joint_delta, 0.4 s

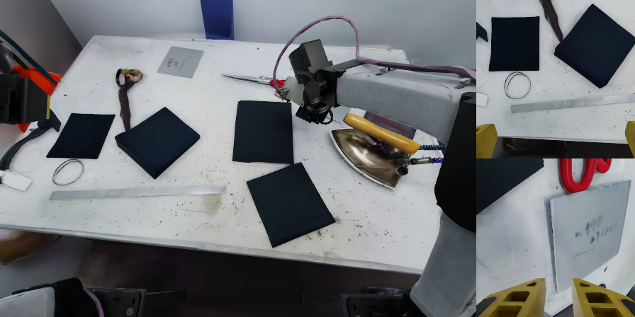R joints 22 120 89 -33 28 -43, 483 -198 70, 54 -29 -79, 67 -43 61, 19. L joints 13 78 97 -83 6 12, 279 355 293, 45 -1 -89, -1 -100 0, 94. Camera 53 -2 555, 48 3 -88, 2 -100 -2

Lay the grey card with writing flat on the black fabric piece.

R504526486538519465499
